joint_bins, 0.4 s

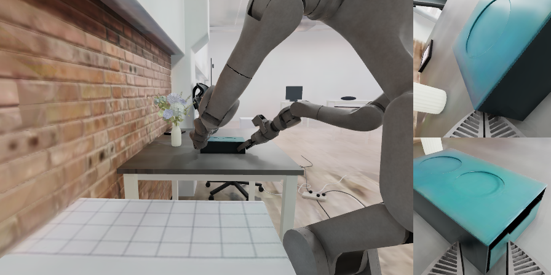R joints -35 -7 -22 -89 11 -45 0, 696 -30 31, 76 30 -58, 38 -93 2, 56. L joints 22 20 31 -64 31 19 -15, 797 207 34, 86 -10 -51, -50 -41 -77, 0. Camera -512 556 336, 94 -29 -18, -30 -95 0

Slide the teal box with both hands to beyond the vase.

128 128 128 129 128 129 128 116 127 127 128 131 128 127 129 0
